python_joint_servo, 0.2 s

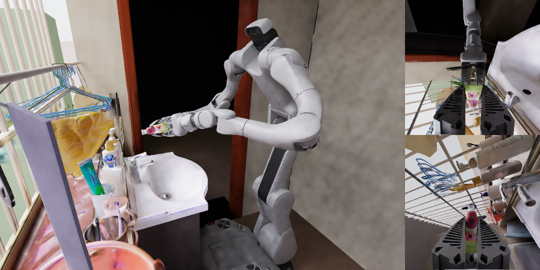R joints -63 -34 2 -84 130 -60 14, 513 -123 273, 63 76 16, -13 30 -94, 34. L joints 37 56 44 -132 44 -4 -23, 466 -112 281, 46 -83 -33, -12 31 -94, 50. Base. Camera 631 924 620, -32 -88 -34, -94 34 0
right.servo_j([-1.096, -0.590, 0.035, -1.473, 2.268, -1.043, 0.243])
right.gripper.move(0.034)
left.servo_j([0.637, 0.979, 0.768, -2.308, 0.769, -0.073, -0.410])
left.gripper.move(0.050)
base.move(0.000, 0.000, 0.000)

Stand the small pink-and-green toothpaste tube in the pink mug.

right.gripper.move(0.070)
left.gripper.move(0.030)
